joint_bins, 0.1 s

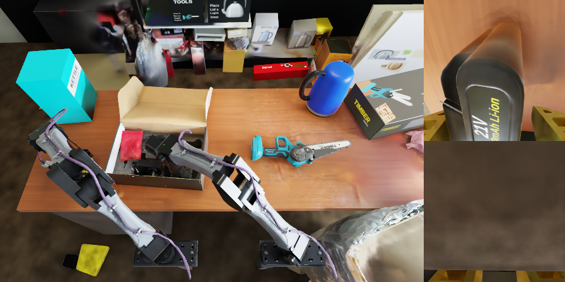R joints 55 140 119 -69 1 60, 268 175 23, 1 -1 -100, -9 -100 1, 22. L joints 48 130 110 -76 -4 -37, 269 528 64, -12 -2 -99, 99 -8 -12, 55. Camera -83 35 923, 49 2 -87, 0 -100 -2

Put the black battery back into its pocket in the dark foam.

128 128 128 128 128 128 58 128 128 129 127 129 128 155
